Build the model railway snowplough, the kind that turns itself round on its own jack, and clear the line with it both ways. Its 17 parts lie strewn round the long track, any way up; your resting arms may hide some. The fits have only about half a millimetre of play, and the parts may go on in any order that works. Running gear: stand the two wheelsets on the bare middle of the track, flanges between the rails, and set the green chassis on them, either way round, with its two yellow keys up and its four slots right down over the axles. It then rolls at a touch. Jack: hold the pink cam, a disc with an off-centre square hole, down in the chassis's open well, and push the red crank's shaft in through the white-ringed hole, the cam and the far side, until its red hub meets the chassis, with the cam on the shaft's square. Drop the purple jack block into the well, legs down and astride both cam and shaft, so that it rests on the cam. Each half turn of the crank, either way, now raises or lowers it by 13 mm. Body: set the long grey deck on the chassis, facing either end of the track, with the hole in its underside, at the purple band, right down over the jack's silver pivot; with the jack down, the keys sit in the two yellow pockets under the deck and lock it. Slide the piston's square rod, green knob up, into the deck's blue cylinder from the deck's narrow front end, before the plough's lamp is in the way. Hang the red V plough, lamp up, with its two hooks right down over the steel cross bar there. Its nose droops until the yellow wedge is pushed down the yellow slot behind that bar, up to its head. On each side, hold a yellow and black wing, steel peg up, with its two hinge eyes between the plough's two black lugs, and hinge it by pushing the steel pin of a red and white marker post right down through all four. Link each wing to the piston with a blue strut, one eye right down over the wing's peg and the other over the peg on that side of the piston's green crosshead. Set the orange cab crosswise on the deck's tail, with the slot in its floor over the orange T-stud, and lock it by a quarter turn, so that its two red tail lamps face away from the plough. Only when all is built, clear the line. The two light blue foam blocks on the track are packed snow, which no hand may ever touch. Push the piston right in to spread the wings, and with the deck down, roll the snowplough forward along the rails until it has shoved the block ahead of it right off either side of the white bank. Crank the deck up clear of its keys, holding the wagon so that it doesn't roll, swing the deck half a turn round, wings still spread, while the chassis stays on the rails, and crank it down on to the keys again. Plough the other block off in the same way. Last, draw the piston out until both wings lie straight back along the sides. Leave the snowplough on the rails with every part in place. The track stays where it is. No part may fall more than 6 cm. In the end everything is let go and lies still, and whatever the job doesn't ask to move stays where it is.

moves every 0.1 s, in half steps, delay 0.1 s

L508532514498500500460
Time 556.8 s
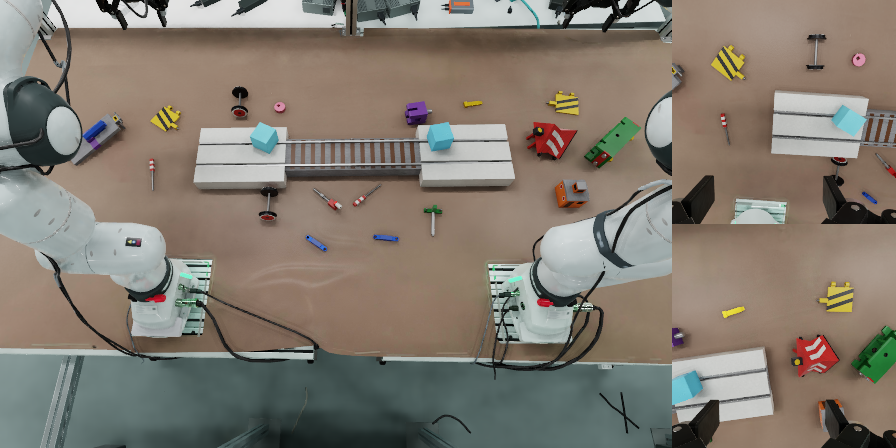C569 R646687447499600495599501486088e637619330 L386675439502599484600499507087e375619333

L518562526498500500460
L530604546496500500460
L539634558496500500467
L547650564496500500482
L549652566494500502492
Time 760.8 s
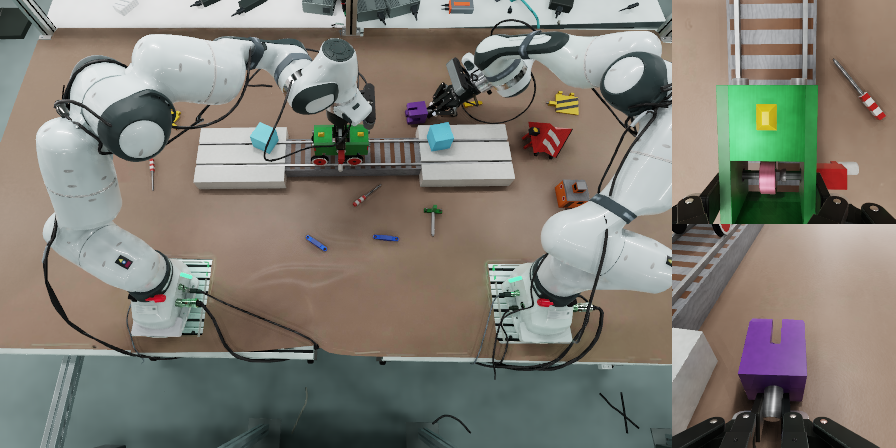C569 R572786460431571488483501599017e654664382 L499754415502600503500503400071e406637354

L502508514
L502508512
L504508510
L506508510
L506508508
L506508508
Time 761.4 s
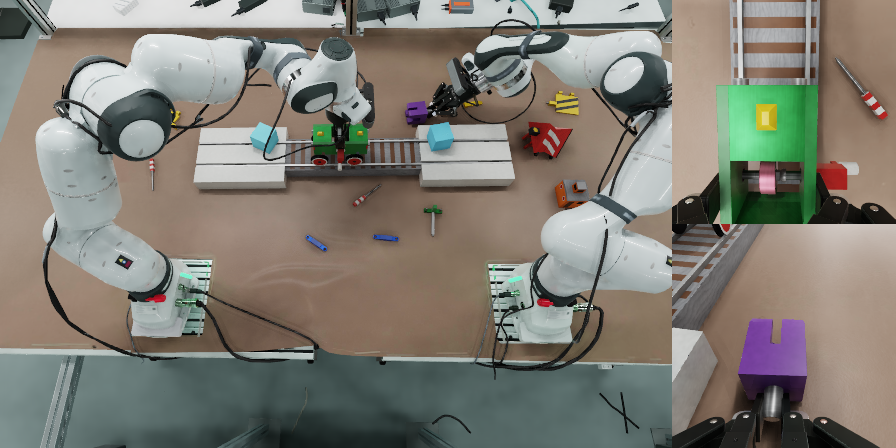C569 R572786460431571488483501599017e654664382 L498754415502600503501503400071e406637355

L504508506
L506506504
L506498500
L508488500
L506484500
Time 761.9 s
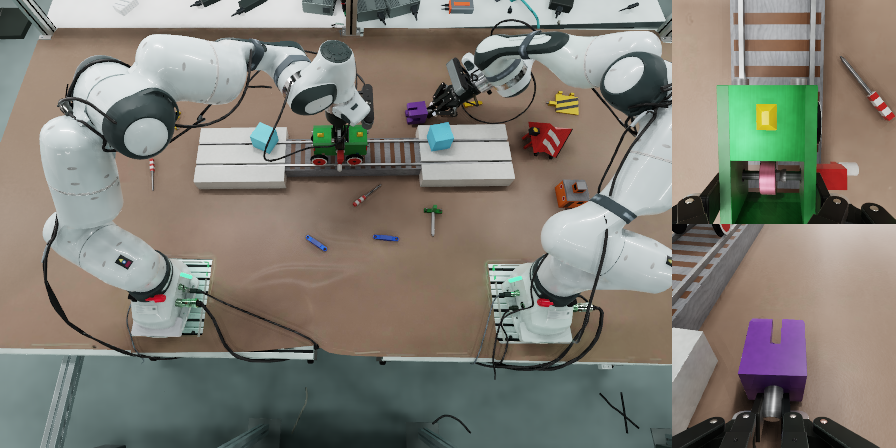C569 R572786460431571488483501599017e654664382 L498757416502600503501503400071e407638356

L504484498
L498488498
L494492498
L490494498
L490494498
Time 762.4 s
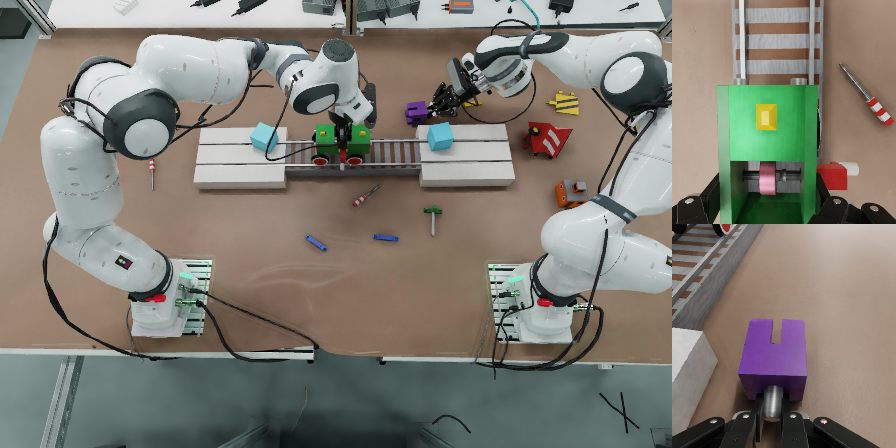C569 R572786460431571488483501599017e654664382 L500756417503600504500504400071e407638356

L490494498
L492496498
L494498498
L486502498500498502490
L480506498
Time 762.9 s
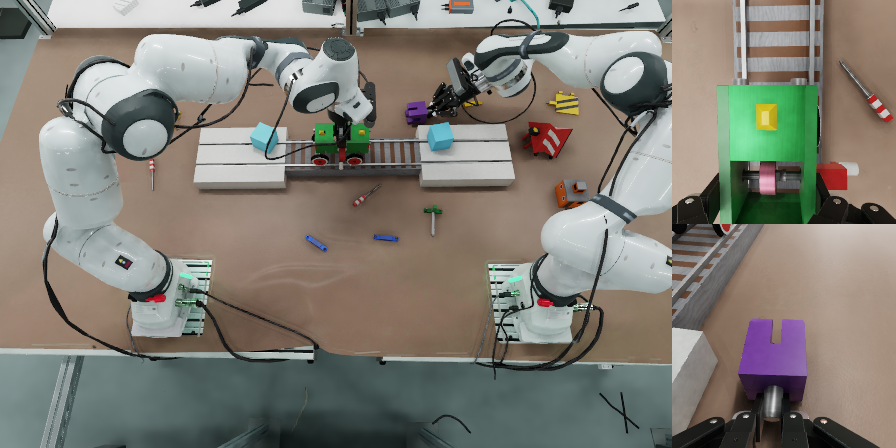C569 R572786460431571488483501599017e654664382 L500755417502600504500504400071e407638355

L480506498
L484506498
L488504498
L490504498
L492504498
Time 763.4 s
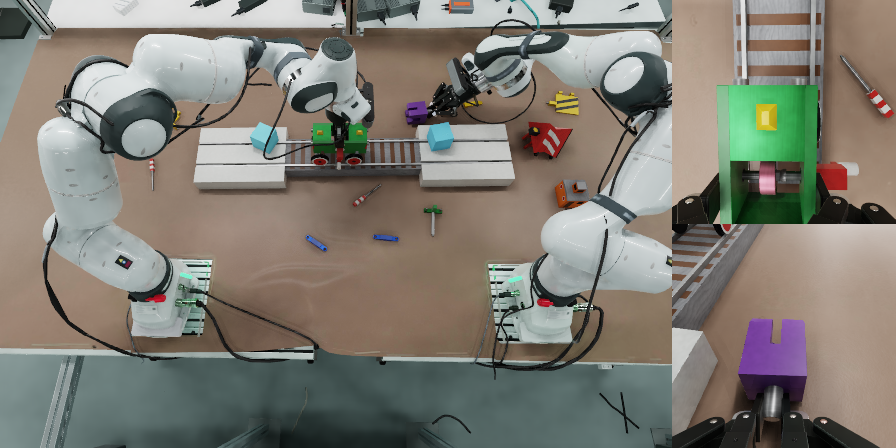C569 R572786460431571488483501599017e654664382 L498755417501600504500504400071e406637355

L492504498
L494504498
hold
hold
L504500500
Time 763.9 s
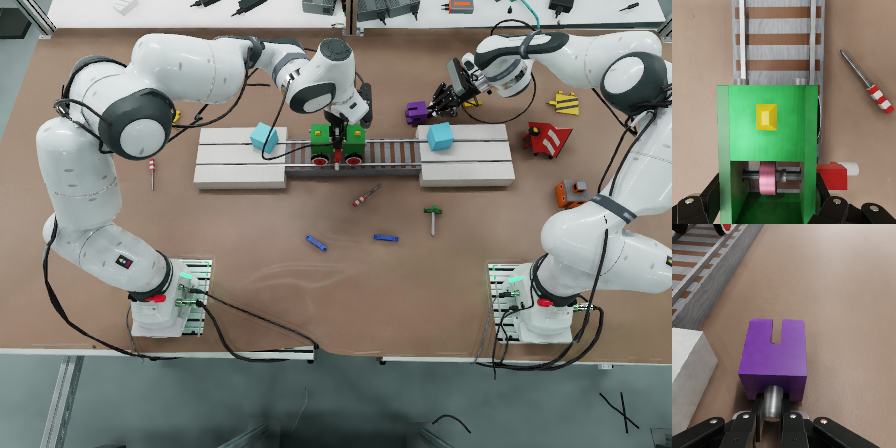C569 R572786460431571488483501599017e654664382 L496756416501600504500504400071e406637355

L506500500
L504500500
hold
hold
hold
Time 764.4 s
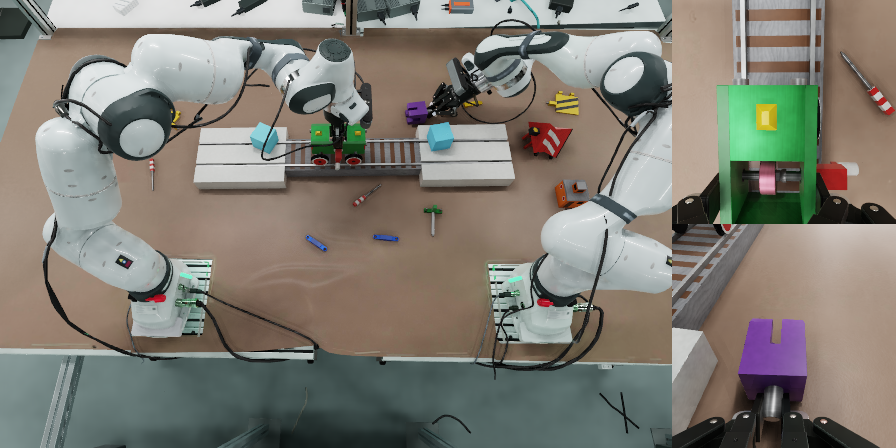C569 R572786460431571488483501599017e654664382 L497756416501600504500504400071e406637355

hold
L500502498
L500508498
L500514498
L500514498
L500518500
L500522500
L502522500
L502522500
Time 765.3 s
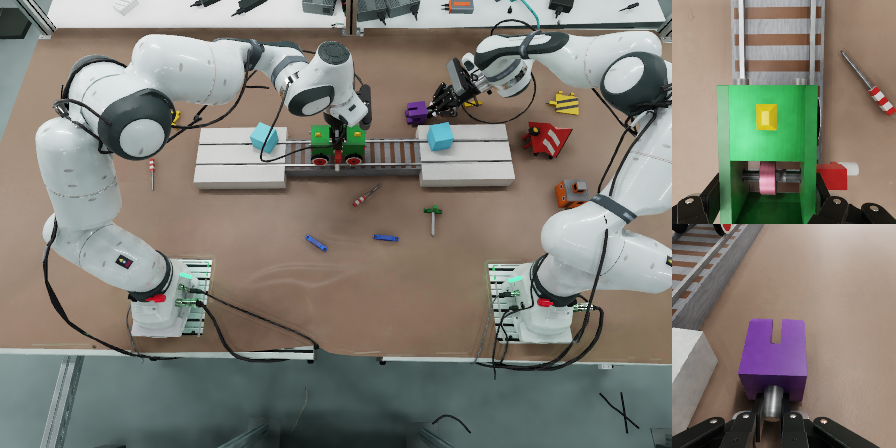C569 R572786460431571488483501599017e654664382 L496757416502600505500505400071e406637355

L504520500
L506518500
L506516500
L508516500
L508514500
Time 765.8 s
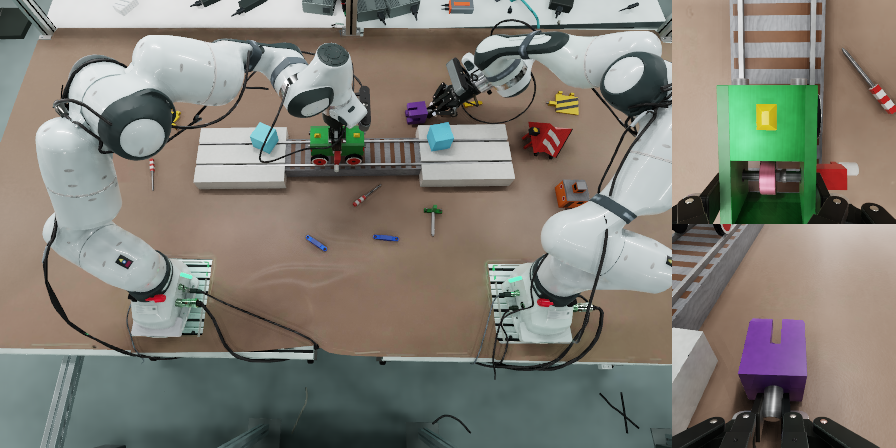C569 R572786460431571488483501599017e654664382 L496758416502600505500505400071e406637355

L508512500
L508508500
L508502500
L506498500
L506496500
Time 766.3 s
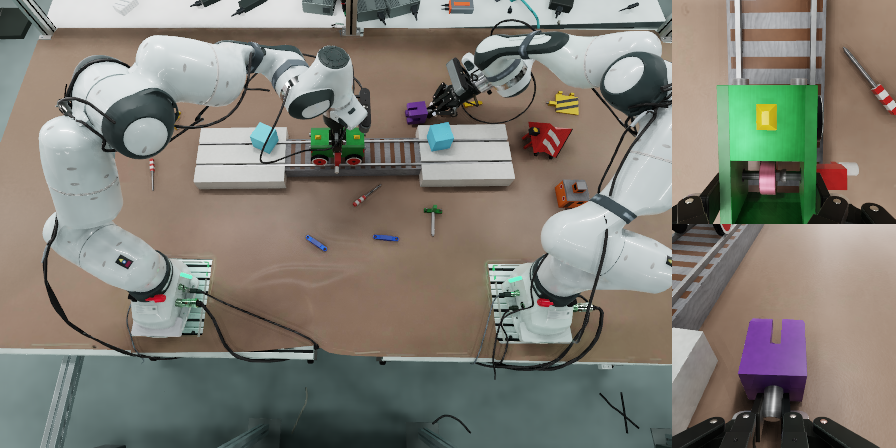C569 R572786460431571488483501599017e654664382 L496760416502600504500504400071e406638356

L502496500
L500496500
L498496500
L496496500
L496498500
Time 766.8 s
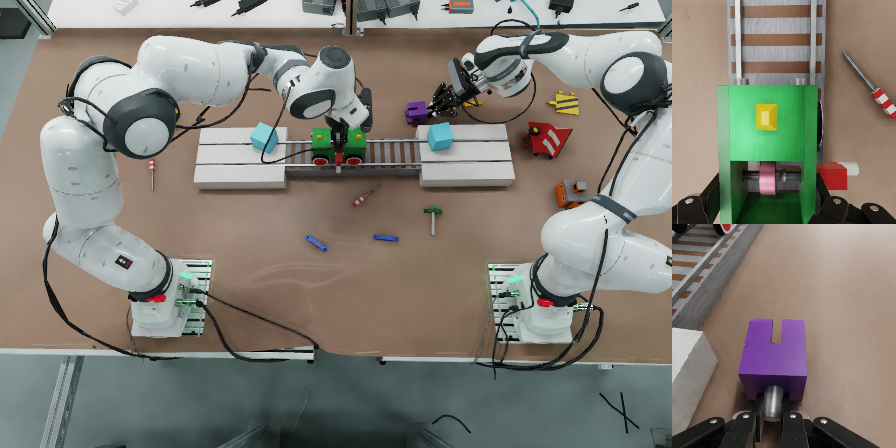C569 R572786460431571488483501599017e654664382 L497760416502600504500504400071e407638356

L496498500
L496498500
L496498500
hold
hold
hold
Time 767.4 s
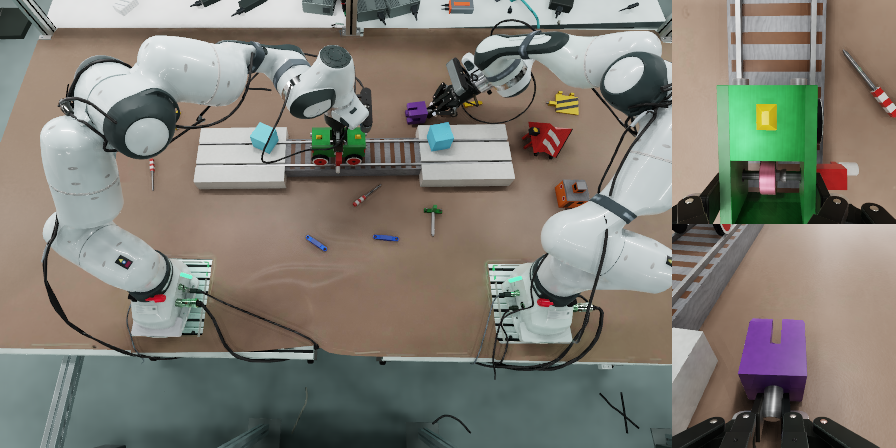C569 R572786460431571488483501599017e654664382 L497760416501600504501504400071e407638356

hold
L496498502
L494498502
L492498502
L492498500
L492498500
L490500500
L490500500
L488500500
L488500500
L488502500
L488502500
L488504500
L490504500
L492504500
L496502500
L498504500
L500504500
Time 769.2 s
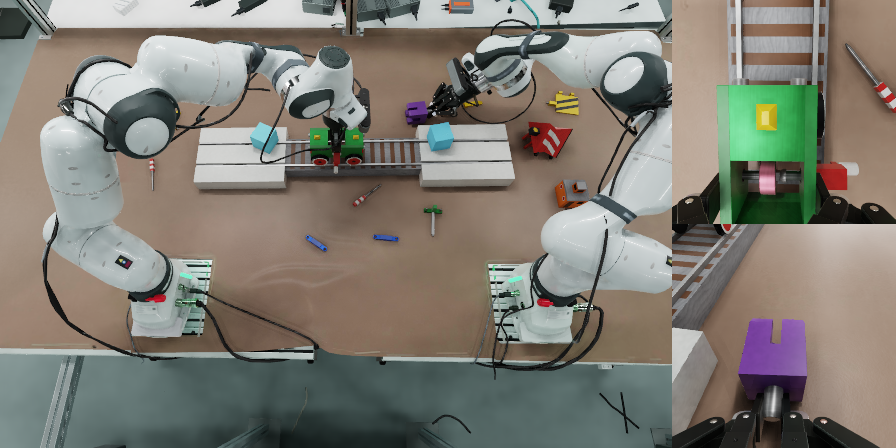C569 R572786460431571488483501599017e654664382 L495761416500600504501504400071e407638356

L500506500
L500508500
L502510500
L502512500
L502514500
L504516500
L506516500
L508516500
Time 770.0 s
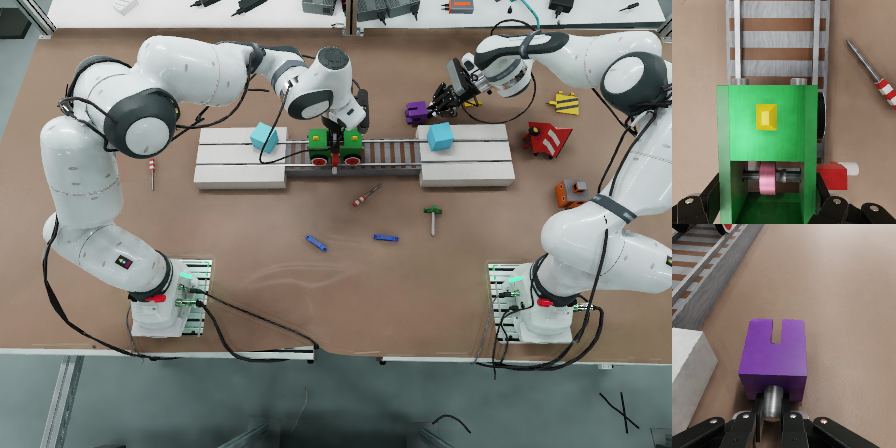C569 R572786460431571488483501599017e654664382 L494762416500600504501504400071e406638356

L510516500
L510516500
L510516500
L510516500
L510516500
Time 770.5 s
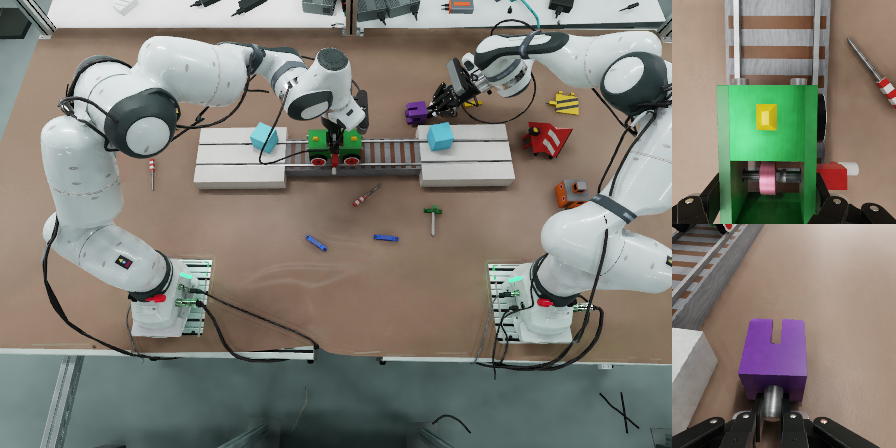C569 R572786460431571488483501599017e654664382 L494763416500600503501503400071e407639357

L510516500
L510514500
L510514500
L508512500
L506508500
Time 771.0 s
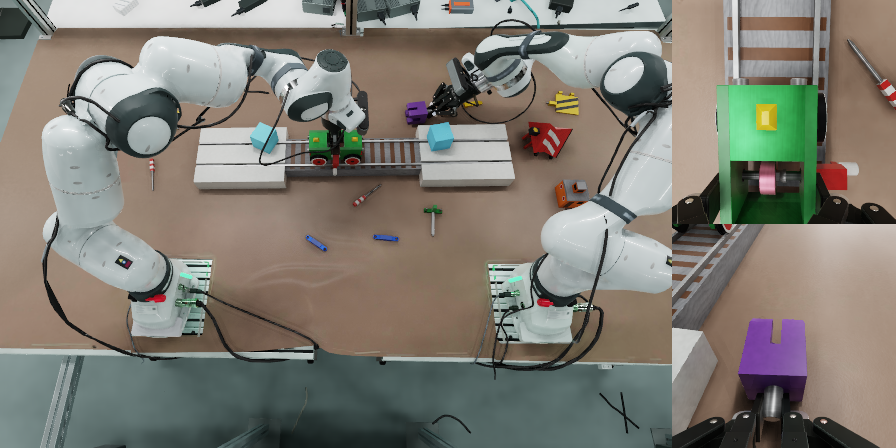C569 R572786460431571488483501599017e654664382 L495764416501600504501504400071e407639357

L504504500
hold
hold
hold
L500504500498500502516
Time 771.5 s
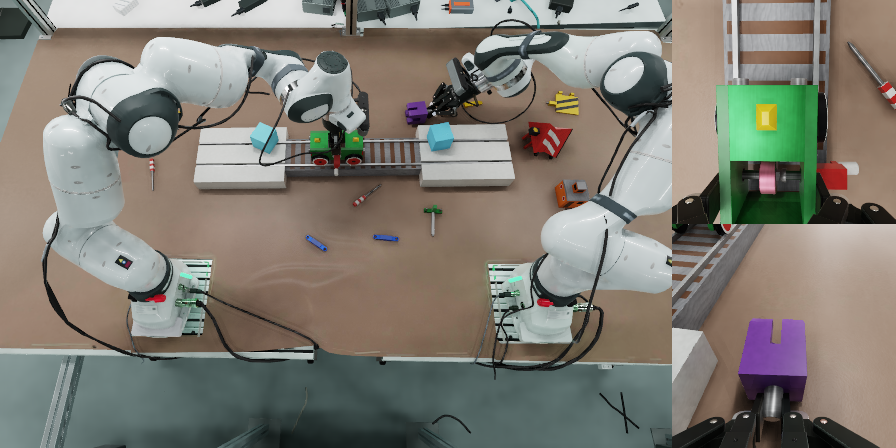C569 R572786460431571488483501599017e654664382 L495764416502600504500504400071e407639357

L500504500498500502516
L500504500498500502516
L498504498498500502512
L496508494
L492512492
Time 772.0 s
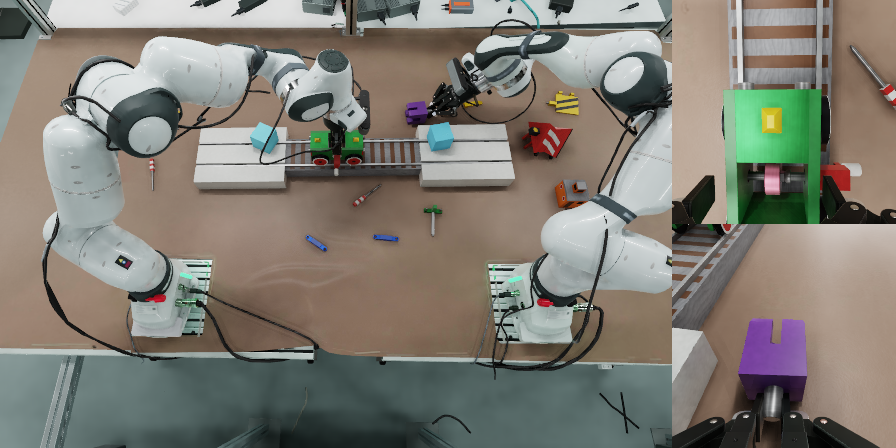C569 R572786460431571488483501599017e654664382 L496763417502600505500505400087e407639357

L494510494
L498510496
L500508496
L500504498
hold
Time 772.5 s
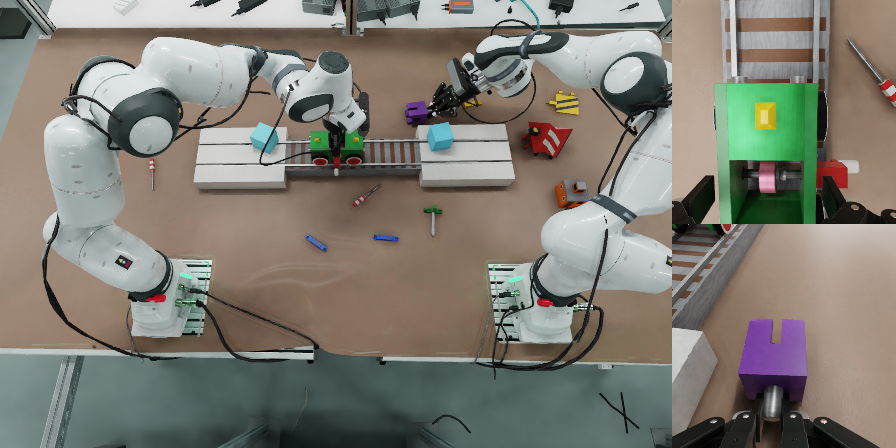C569 R572786460431571488483501599017e654664382 L495765416501600504500504400087e407640358

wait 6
R498464498 L500482498
R496430498502500500490 L500466498
R478392488514496496490 L498450496
R464366474524490492490 L496438496
R448362460536484484490 L490428492
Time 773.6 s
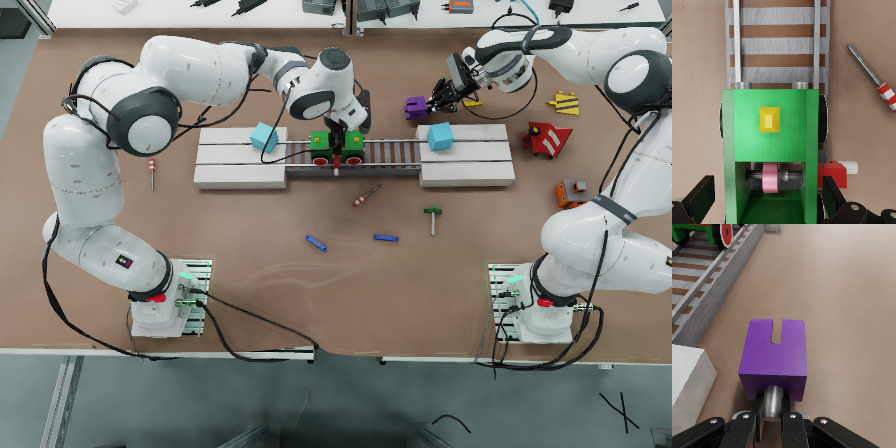C569 R569778460430571489482497598017e653659379 L496762417501600504500504400087e406639357

R440370447546480478490 L486422490
R437384441552476474490 L464412488502496496500
R437394439556474473490 L444404485502494492500
R435410443558472469490 L402408481502486488500
R430420447562470465490 L362416477504480486500
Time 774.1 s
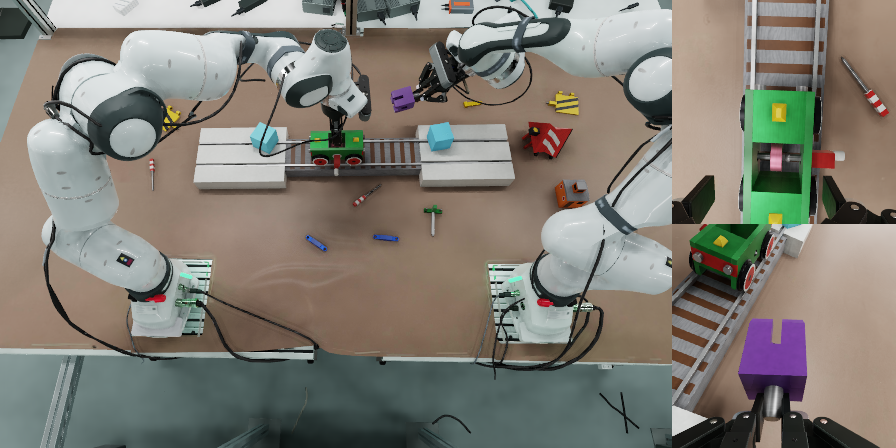C569 R554754452439579502468473591017e644640366 L495748417504600504505504400087e402633352

R422432449564466461490 L334430474506476482500
R416440451566464457490 L322440472510474480500
R412446453564464455490 L316446470512472480500
R410448457562466455490 L316448470512470480500
R412446463558466457490 L324448472512472480500
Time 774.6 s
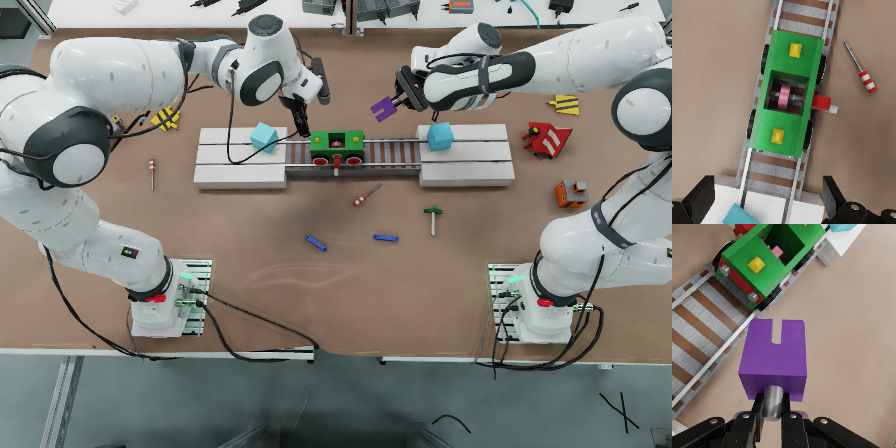C569 R538745440457588522441455567017e628628351 L471737415515599504522501402087e389621332

R412444465556468459490 L332446478512472480500
R414446469552468460490 L352450481510476482500
R412448471550468460490 L372454483510478482500
R404450471548468454490 L398462483508484484500
R396448473548466448490 L418470483506486486500
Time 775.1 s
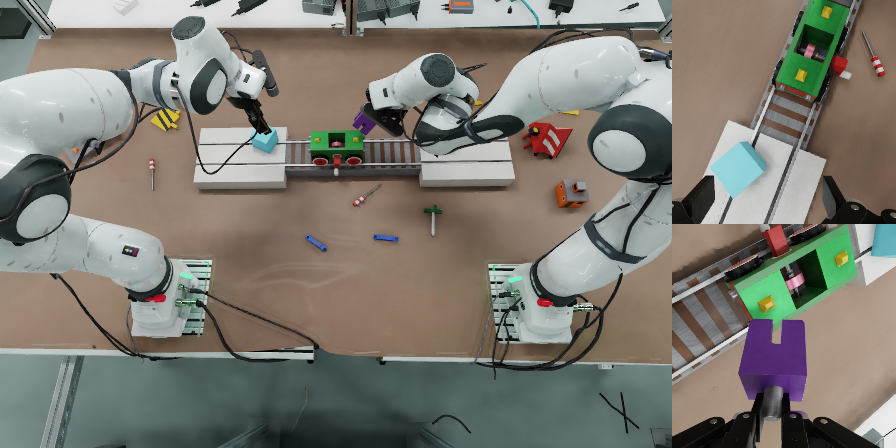C569 R522738430475587543417458536017e615624339 L445729413524597510539500408087e380617310

R390446475549468444490 L448478486506492490500
R386446477549468444490 L470484486506496492500
R390456483545470446490 L486488488504500494500
R390468489540472450490 L492490490504502494500
R406500501532476460490 L492490490504502494500
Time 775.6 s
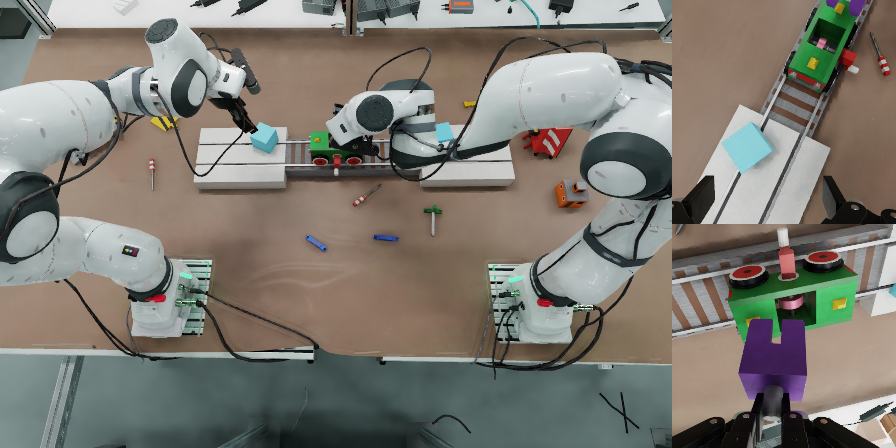C569 R506729419493579561402484510017e607625333 L437727412526596512544500410087e377617303

R422528513526480468490 L492490490504502494500
R444548525518486480490 L492490492
R460558532512490486490 L494492494
R470540534510494492490 L498494496
R474518532510496496490
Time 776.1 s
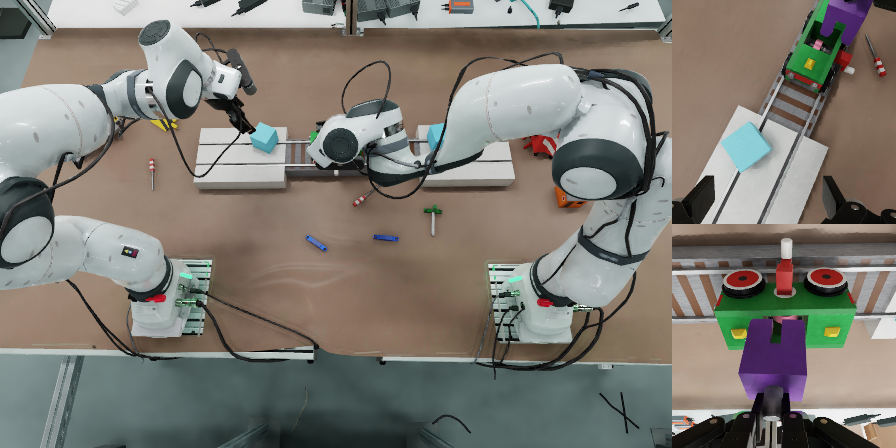C569 R498735415500574567400499501017e598630335 L436726411528595513543499410087e376617301

R474498530512496500490
R474490528512496500490 L502502504
R476490526512496500490 L502504506
R478492526510498500490 L502502504
R480496522508498500490 L502504504
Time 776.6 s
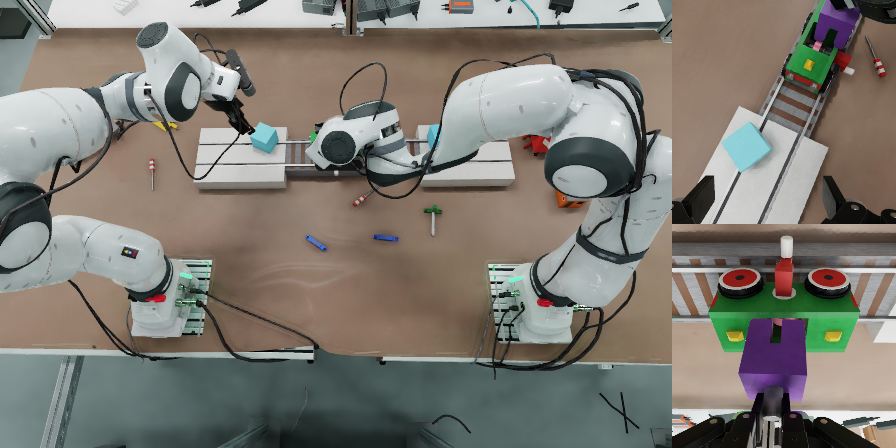C569 R497736417500573569400500500017e596632337 L436726411528595514543500410087e375617300

R484500516506500500490 L502504504
R488504508 L502504504
R494504502 L502504504
L502504504
R502496498 L502504504
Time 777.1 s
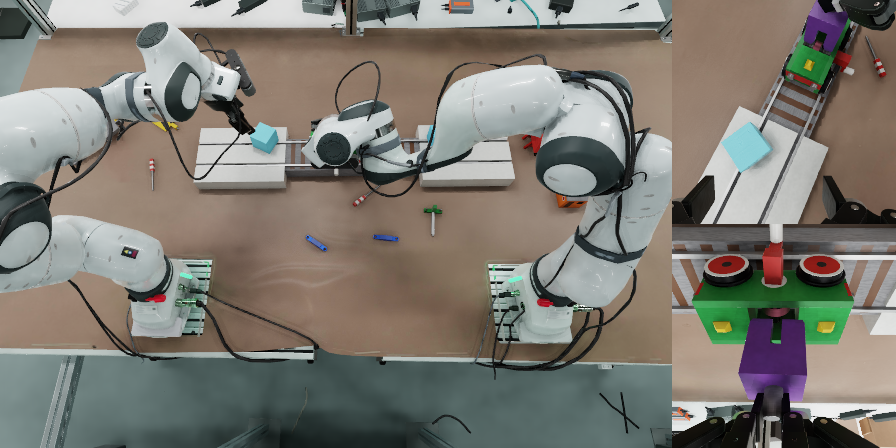C569 R495737419500571571400500499017e594633338 L436726411528595514543500410087e376617300

R504494498 L502502504
R506496498 L502502504
R506496498 L502500504
R506496498 L502498504
R506496498 L502498504
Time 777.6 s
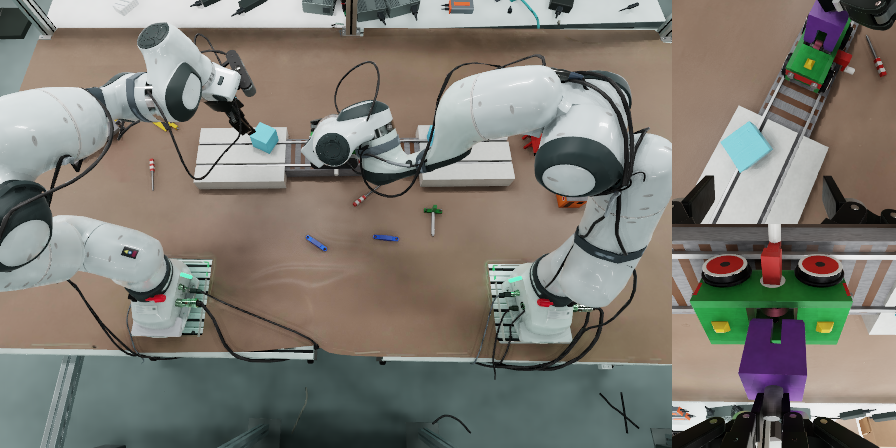C569 R494737419500570571400500499017e594634338 L436726411528595514543500410087e376617300

R506496496
R504496496
R504496496
R506498496
R506498496
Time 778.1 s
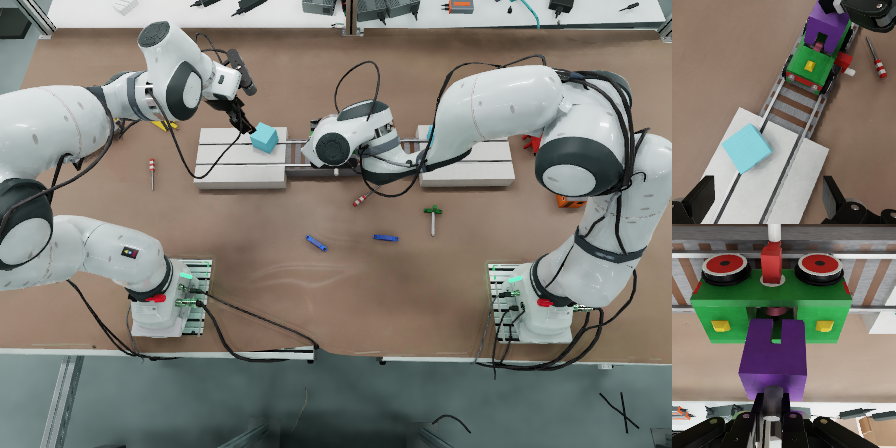C569 R494736420500570571400500499017e594633338 L437726411528595514543500410087e376617301

R506500496
R506502496
R504502498
hold
hold
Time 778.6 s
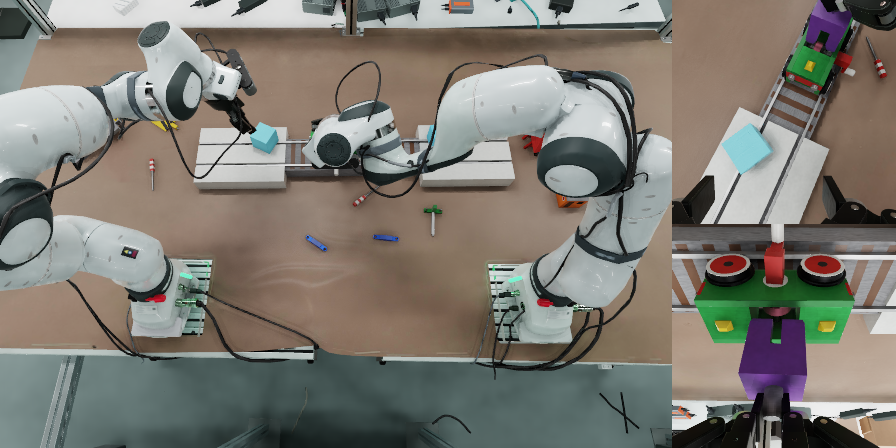C569 R495736419500570571400500499017e595633338 L437726411528595514543500410087e376617301

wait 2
R500510502500500498490
R500518502498500496490
R500522504498500494490
R498526504498500492490
R496524504498500494490
R492522504
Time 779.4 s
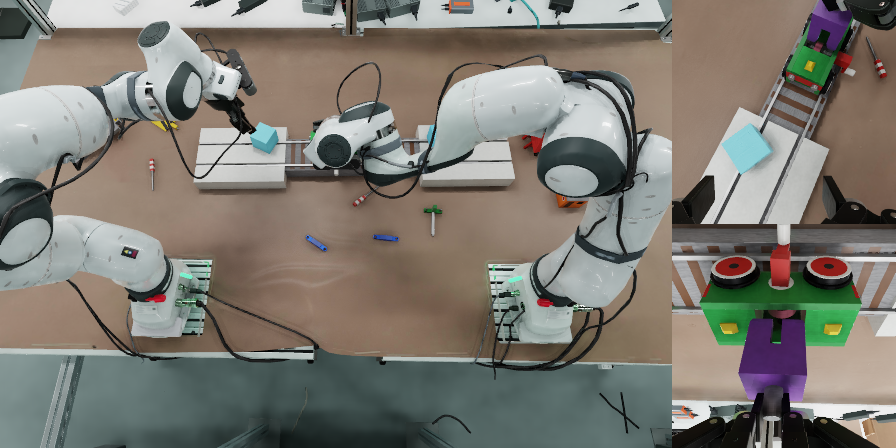C569 R497737419501570571400502500017e595633338 L437726411528595514543500410087e376617301

R490518504
R488514504
R488514504
R488514504
R488512504
R488508504
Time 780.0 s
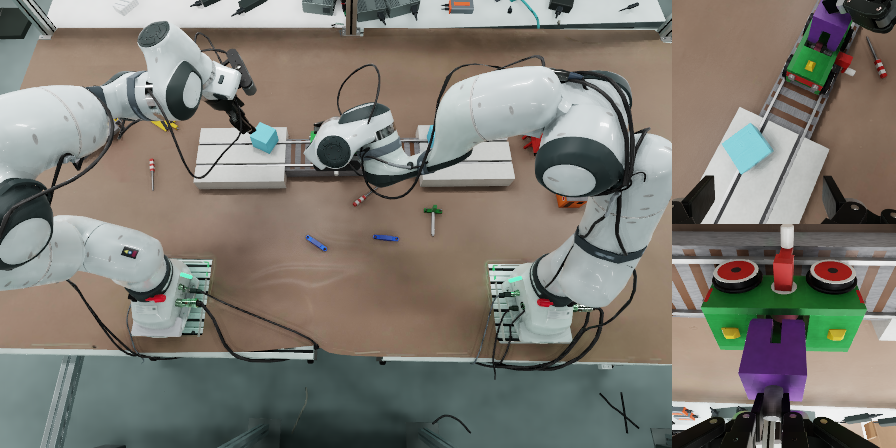C569 R497739419502571571400503500017e594634338 L436726411528595514543500410087e376617301

R488504504
R492500504
R496498502
hold
R502498498
